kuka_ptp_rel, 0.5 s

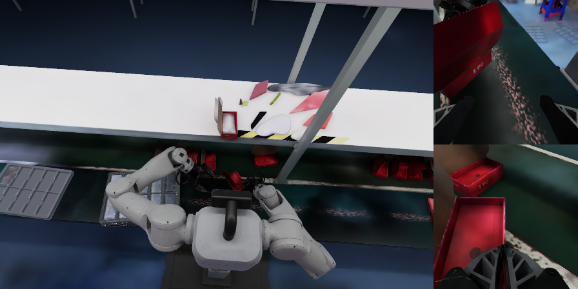R joints -104 -49 68 -117 23 37 6, 385 -99 91, 61 44 -66, 61 -79 3, 3. L joints 40 -34 -16 -94 -29 -1 -66, 316 77 150, -26 -71 -65, -94 34 1, 82. Camera -174 42 1321, 54 2 -84, 7 -100 2

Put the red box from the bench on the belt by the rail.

R: PTP_REL {A1 13.43, A2 -18.74, A3 -4.59, A4 15.18, A5 9.00, A6 4.31, A7 -26.69}
R: GRIP(0.0)
L: GRIP(82.2)
